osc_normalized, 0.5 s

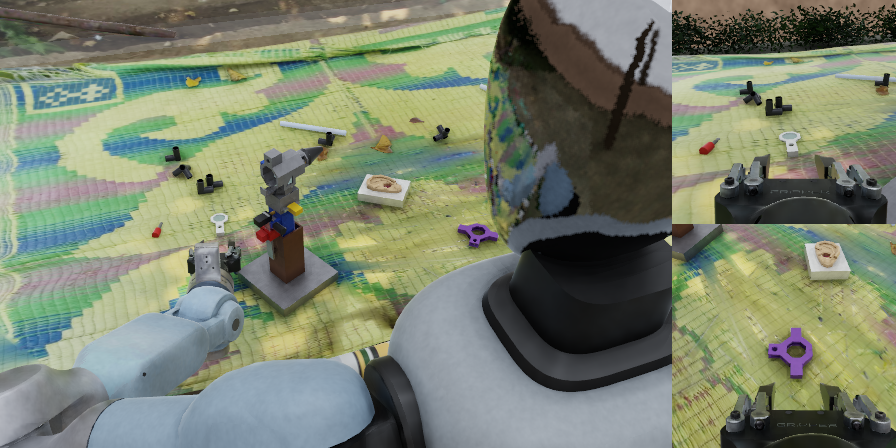R 525 -375 63, 43 49 -76, 76 -65 0, 47. L 678 202 49, 92 -17 -34, -20 -98 -6, 48. Camera -243 272 883, 71 -24 -66, -32 -95 0

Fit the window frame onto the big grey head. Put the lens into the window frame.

[0.009, 0.014, -0.045, 0.015, -0.018, -0.003, 0.07, 0.115, -0.040, -0.115, -0.044, 0.028, 0.062, 0.08]
